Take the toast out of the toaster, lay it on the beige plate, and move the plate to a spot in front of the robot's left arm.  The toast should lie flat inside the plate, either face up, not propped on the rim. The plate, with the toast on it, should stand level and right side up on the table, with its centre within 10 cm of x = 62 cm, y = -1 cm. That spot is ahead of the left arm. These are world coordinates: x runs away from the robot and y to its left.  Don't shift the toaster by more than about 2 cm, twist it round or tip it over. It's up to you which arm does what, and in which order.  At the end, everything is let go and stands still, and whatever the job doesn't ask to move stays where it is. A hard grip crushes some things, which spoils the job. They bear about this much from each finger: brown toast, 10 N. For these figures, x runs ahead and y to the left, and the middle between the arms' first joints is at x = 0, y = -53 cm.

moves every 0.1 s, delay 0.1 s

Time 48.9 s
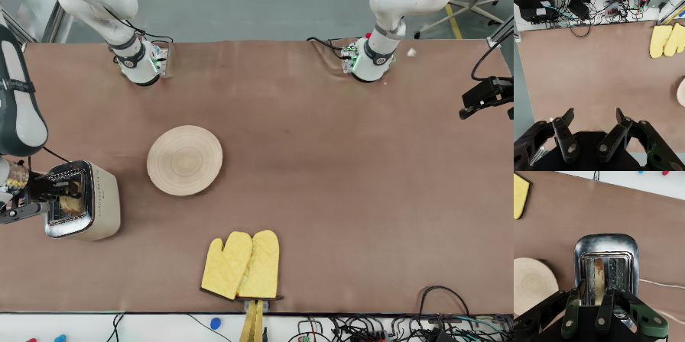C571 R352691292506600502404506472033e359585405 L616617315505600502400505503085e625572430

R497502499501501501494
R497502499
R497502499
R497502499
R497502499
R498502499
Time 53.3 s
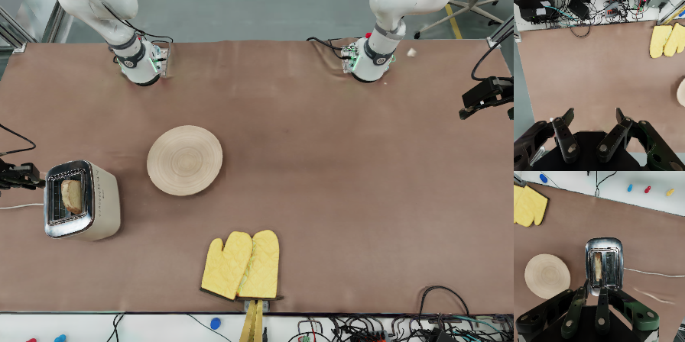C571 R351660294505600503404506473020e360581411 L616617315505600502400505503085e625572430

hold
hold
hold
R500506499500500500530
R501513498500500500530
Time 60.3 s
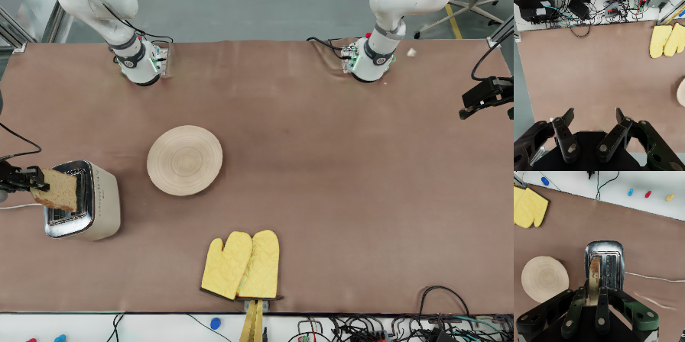C571 R352663292505600499404505471020e360580412 L616617315505600502400505503085e625572430

R497492498
R497496498503502500500
R497498498503502500500
R498498498
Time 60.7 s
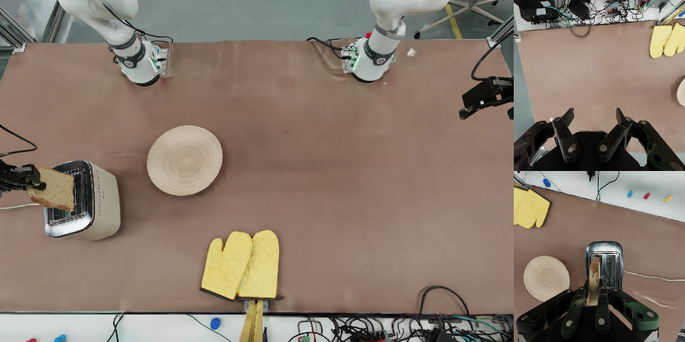C571 R351660292506600500404505471020e360580412 L616617315505600502400505503085e625572430

R498498497
R498499497
R498500495
R498501495
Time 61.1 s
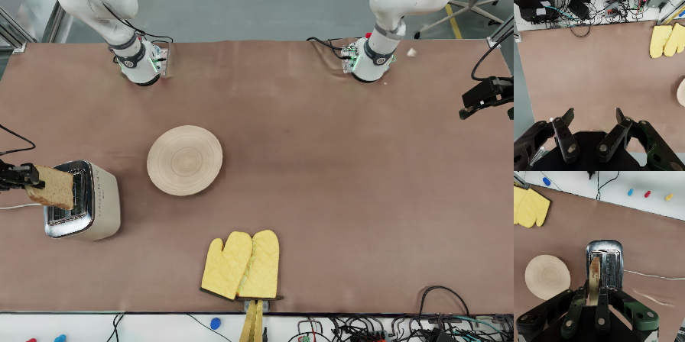C571 R351659293506600501404506472020e360581411 L616617315505600502400505503085e625572430

R499503495
R499502497
hold
hold
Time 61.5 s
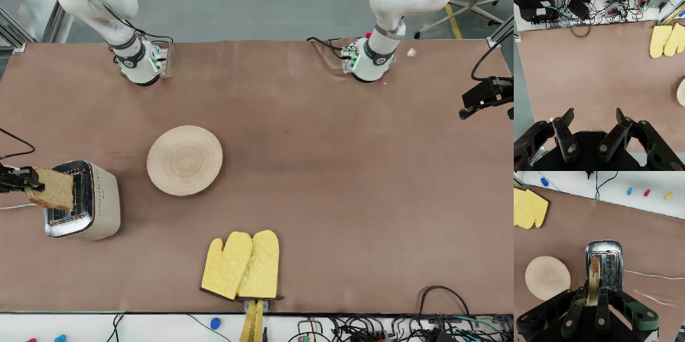C571 R351660291506600502404506473020e360582409 L616617315505600502400505503085e625572430

R499498502
R499499502
R500499502
R500499502
R501499502
R501499502
R501499502
R501499502
R501499502
R500499502
R500499502
R499500502
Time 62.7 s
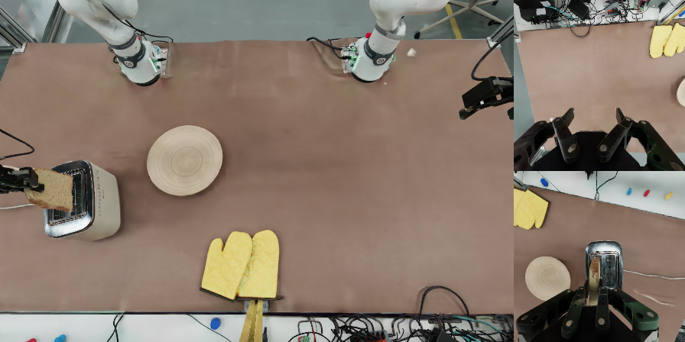C571 R351660291506600502404506473020e360582409 L616617315505600502400505503085e625572430

R499500502
R499501502
R500501502
R500501502
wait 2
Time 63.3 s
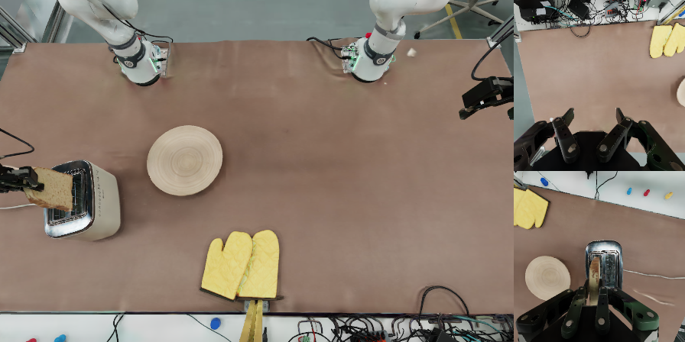C571 R351660291506600502404506473020e360582409 L616617315505600502400505503085e625572430

hold
hold
hold
hold
R506501502501498498500 L494504501500500501460
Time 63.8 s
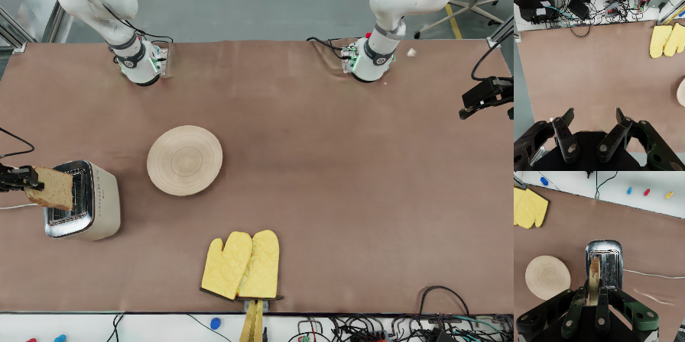C571 R351660292506600502404506473020e360582410 L616617315505600502400505503085e625572430

R512501505502496497500 L488509501500500503460
R525501512506492493500 L477518503500500505460
R536500518509489489500 L466526504500500508468
R534499515508490488500 L468524505500500507483
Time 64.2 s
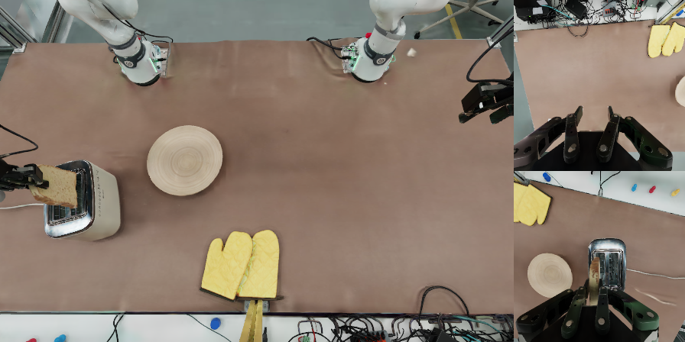C571 R355661294507600506405509470020e360582410 L613619315503600503400503504049e625572430

R534498512507490487500 L466526507500500508493
R534499510507489486500 L464525509500499509500
R536501511508488485500 L460527510500499510500
R528501505506491488500 L470520510500499507500
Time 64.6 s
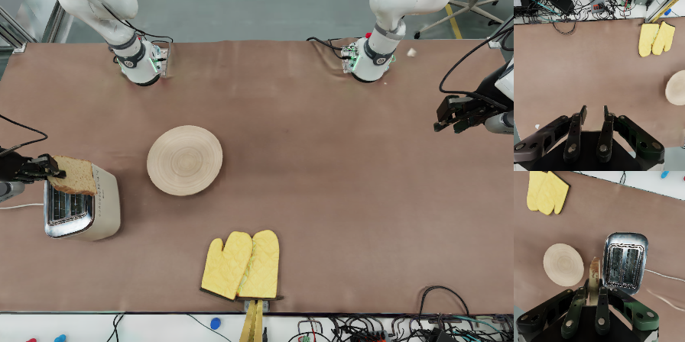C571 R364660301516598516409520463020e360582410 L603628315495600504400495506036e624572430

R529505503506491488500 L469520511500499507500
R531508503507490487500 L467521511500499508500
R536510505509489485500 L462524511500499510500
R528509500507491488500 L470519510499498508500
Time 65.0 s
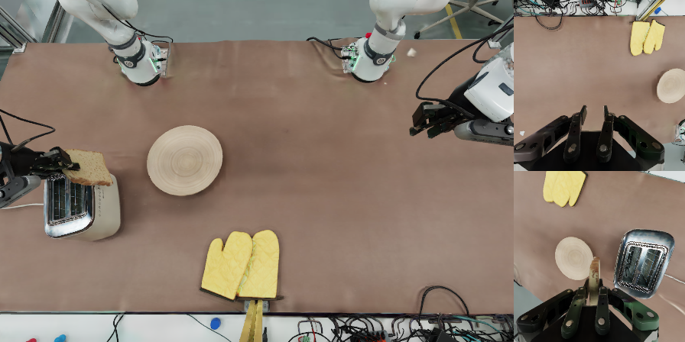C571 R373661306522594524415531458020e361582408 L593635316488599505401487507036e624572431

R529511500507491487500 L470521511500498508500
R531514502507490486500 L467521511500498508500
R536516506508489485500 L463524511500499510500
R529513502506492487500 L470519510499499508500
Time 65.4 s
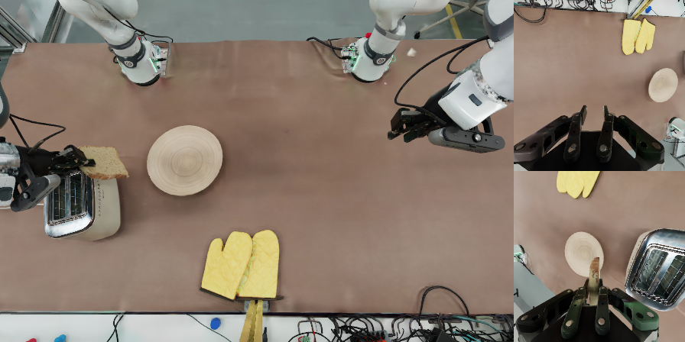C571 R381665310528590534422542454020e361585405 L584642317480598506402480507036e623572431

R530516502507492487500 L470520510500499508500
R532519504507491486500 L468521510500499508500
R536523506508489485500 L463524510500500510500
R529519502506491487500 L471519508499500508500
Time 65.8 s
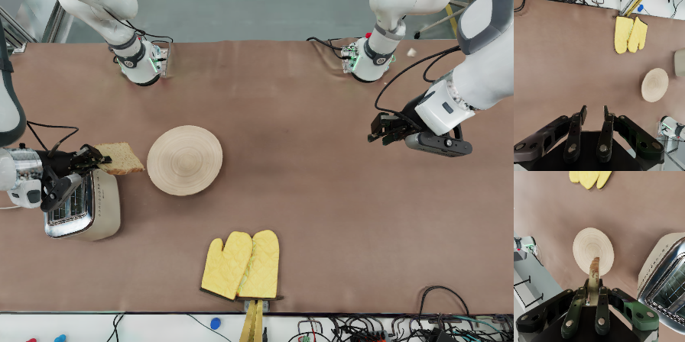C571 R389670314532585542429552451020e361588401 L574649319473596506404472506036e622572431

R530522502507492487500 L470521507499501508500
R531524503508492486500 L468522506499501509500
R535528505509490485500 L463526505500502510500
R530524502507492487500 L470522504500501508500
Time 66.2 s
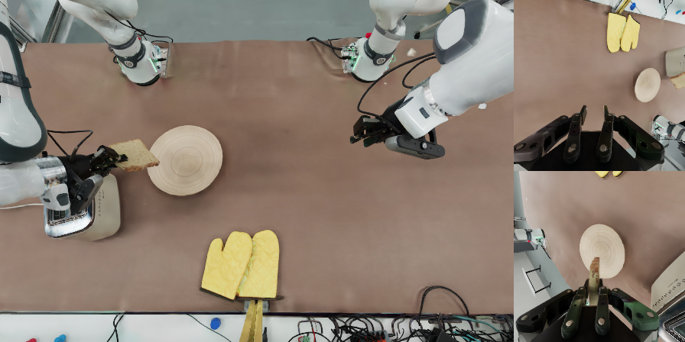C571 R397677319536578551438561450020e362592397 L565655321466594506406465506036e621572431

R531526502507492487500 L469524503500501509500
R533526503507491486500 L467524503500501510500
R537528506508490485500 L463527504500502510500
R531524503507492487500 L470522504499502508500
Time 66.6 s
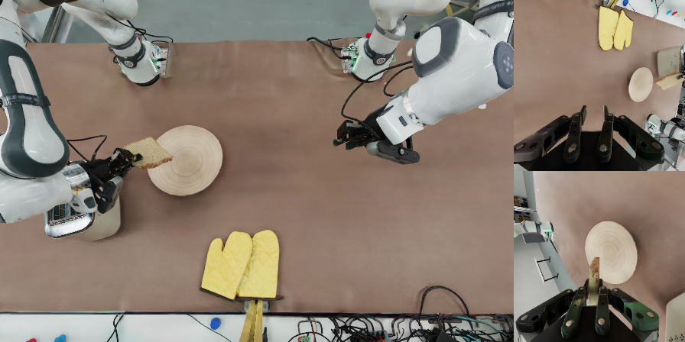C571 R404685322538571560448570450020e362597392 L556662322458591508409458506036e620572428

R532526503507492487500 L468523503499502508500
R534527504508492487500 L466523503499501509500
R537530506509491485500 L463525504500501511500
R531525503507493487500 L470521503500501509500
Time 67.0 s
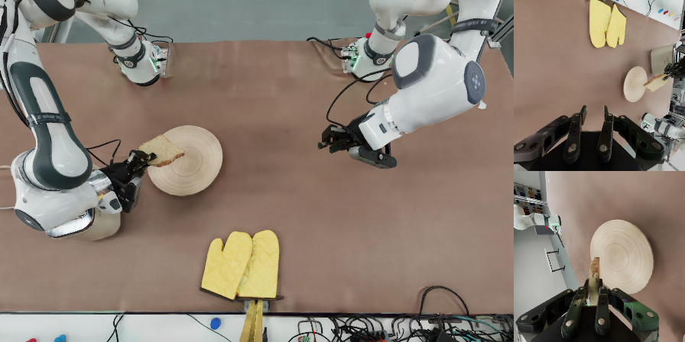C571 R412692327538563568459577452020e363604387 L546669323452587508413451507036e619574425

R530528503507494488500 L469523503500501508500
R529529503507494488500 L467524502499501509500
R530530505508493488500 L461527503499501510500
R525524503506495489500 L470522503499501508500
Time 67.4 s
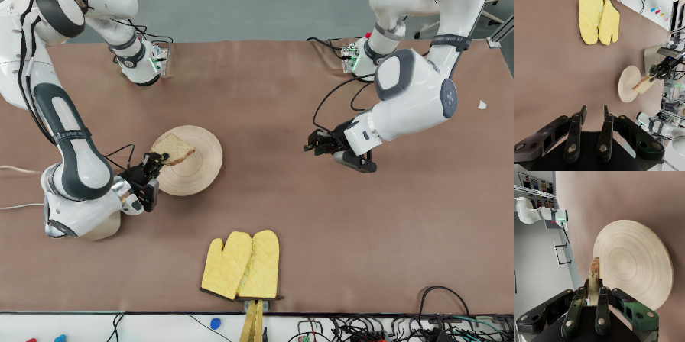C571 R420700330538555575468583455020e365612382 L537676324445583509417444507036e617576420

R521525501505497491500 L469523503500501508500
R517525501504498492500 L467523503500501509500
R515525502504498492500 L462525502499501510500
R514520500503499493500 L470520501499501508500
